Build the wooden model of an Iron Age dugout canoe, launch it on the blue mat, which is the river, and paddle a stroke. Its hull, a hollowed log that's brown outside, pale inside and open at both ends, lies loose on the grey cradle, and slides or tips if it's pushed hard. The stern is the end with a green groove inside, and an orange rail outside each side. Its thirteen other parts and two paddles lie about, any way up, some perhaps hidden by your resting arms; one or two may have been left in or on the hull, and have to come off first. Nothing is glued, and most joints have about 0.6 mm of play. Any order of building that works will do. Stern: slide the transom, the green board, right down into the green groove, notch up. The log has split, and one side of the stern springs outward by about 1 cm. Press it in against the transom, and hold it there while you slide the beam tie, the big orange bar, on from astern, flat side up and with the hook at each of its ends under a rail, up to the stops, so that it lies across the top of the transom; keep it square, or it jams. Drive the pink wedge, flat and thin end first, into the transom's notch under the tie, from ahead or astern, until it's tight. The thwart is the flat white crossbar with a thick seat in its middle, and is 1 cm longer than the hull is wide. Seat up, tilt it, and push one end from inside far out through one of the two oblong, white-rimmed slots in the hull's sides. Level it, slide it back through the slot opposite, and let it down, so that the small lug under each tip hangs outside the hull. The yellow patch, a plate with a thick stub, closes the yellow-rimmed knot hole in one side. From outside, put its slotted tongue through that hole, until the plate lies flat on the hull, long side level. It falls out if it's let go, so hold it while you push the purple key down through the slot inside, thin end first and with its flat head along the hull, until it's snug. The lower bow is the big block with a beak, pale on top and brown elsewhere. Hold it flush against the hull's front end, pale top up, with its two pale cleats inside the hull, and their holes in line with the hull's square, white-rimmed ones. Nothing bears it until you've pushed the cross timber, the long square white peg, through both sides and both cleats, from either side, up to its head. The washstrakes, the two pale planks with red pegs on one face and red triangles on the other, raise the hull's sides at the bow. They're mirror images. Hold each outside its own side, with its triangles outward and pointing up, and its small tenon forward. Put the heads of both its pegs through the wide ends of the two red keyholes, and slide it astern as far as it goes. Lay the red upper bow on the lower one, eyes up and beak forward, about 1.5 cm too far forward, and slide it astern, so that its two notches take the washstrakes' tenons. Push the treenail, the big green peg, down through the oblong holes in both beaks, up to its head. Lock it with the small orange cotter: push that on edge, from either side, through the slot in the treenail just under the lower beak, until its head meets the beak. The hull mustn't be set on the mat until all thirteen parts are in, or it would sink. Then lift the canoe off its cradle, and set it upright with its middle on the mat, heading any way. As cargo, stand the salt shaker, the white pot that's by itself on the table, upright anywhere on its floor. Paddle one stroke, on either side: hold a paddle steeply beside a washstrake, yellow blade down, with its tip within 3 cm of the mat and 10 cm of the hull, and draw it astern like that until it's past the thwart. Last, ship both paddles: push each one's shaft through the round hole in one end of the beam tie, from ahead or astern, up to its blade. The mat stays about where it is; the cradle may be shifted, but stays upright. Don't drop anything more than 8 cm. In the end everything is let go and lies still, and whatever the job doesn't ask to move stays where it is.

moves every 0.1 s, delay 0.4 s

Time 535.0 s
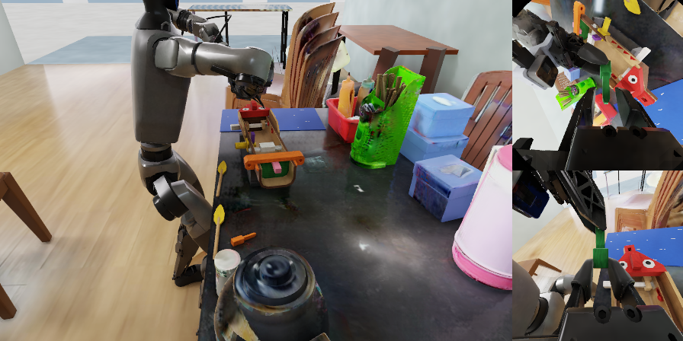C532 R484578493463532587591529529020e500539413 L485572498551568448459573554028e425531543

hold
hold
L500500499500501500472
L500500499500501500472
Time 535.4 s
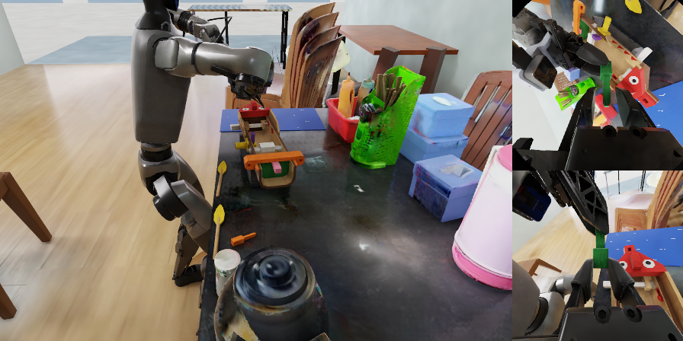C532 R484578493463532587591529529020e500539413 L486572498552568448458573554028e426531543

L500499499500501500485
L500499500500500500492
L500499500500500500492
L500499500500500500492
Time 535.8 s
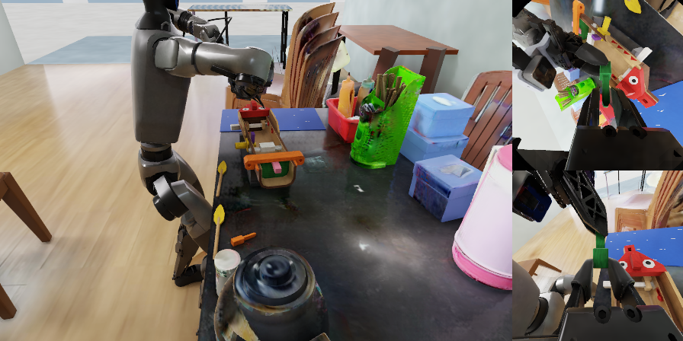C532 R484578493462532587591529529020e500539413 L486573498552568448459573554012e426531543

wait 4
R501500500500500501516
R501500500500501501516
R501500500500501500513
hold
hold
hold
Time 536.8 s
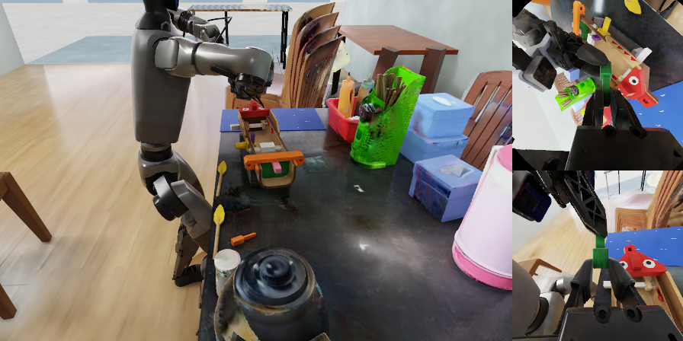C532 R484578493462532587591529529026e500539413 L486573497551568448459573554009e426531543

hold
R504498491
R507494482
R504492480505500496500 L498499500494499504493
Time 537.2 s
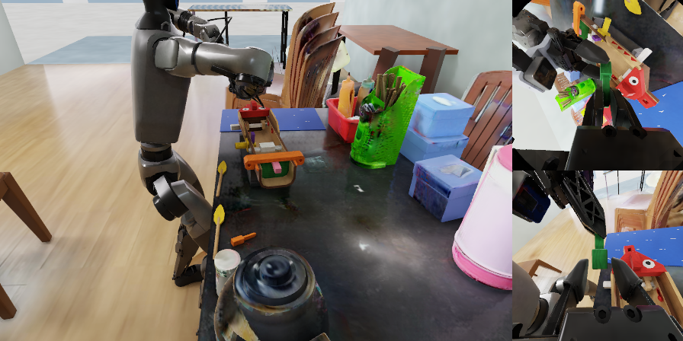C532 R485578493463532587591529528034e499538413 L486573497551568448459573554009e426531543

R497491483510500492500 L496498499487498508492
R493492486514500488500 L494497498482498512493
R493492486515500486500 L493498498480498514492
R492492490516500486500 L493497498480498514493
R491493492516500486500 L492497497480498514492
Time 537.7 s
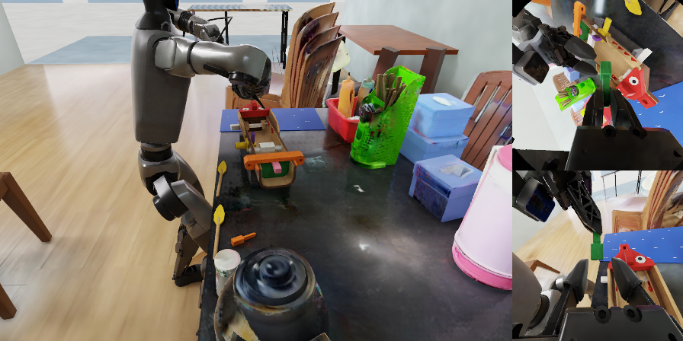C532 R487575488466530589593526527034e496537408 L486572498550567446457574552009e426531543

R490493495516500487500 L492497497480498514493
R491494495516500486500 L492497497480498514493
R492495497515500486500 L493497497480497514493
R491495497515499487500 L493496497480497514493
